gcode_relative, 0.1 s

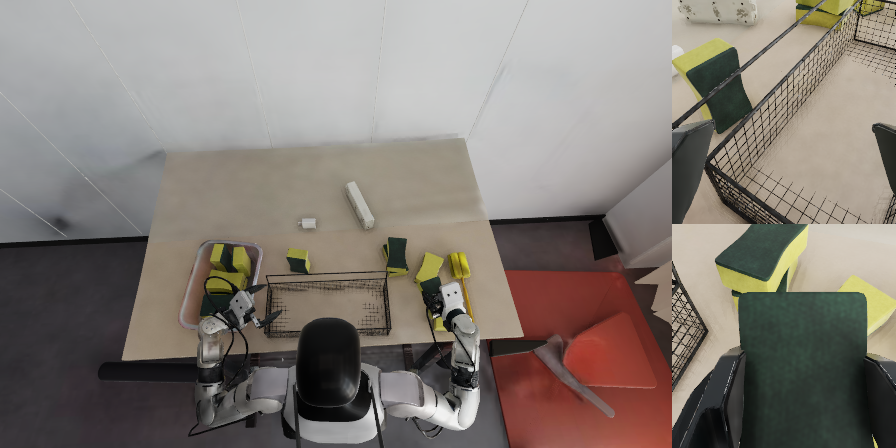R 281 -267 121, 79 32 -52, 37 -93 0, 50. L 235 188 146, 59 -74 -33, -80 -60 -8, 81. Camera -82 -21 1110, 50 3 -86, 3 -100 -2

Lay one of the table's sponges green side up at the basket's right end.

T1 G91 G1 X0.7 Y14.7 Z4.6 A1.3 B-1.6 C2.0 S34.1
